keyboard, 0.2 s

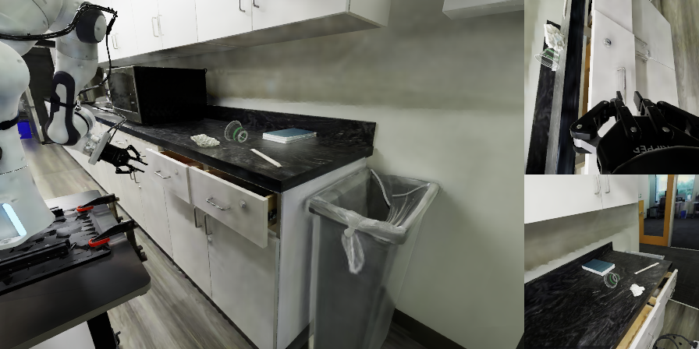R -511 338 1024, 85 50 18, -40 83 -40, 29. Camera 248, 0 34 94, 100 -1 0

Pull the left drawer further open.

> d16 f9 w3 x1
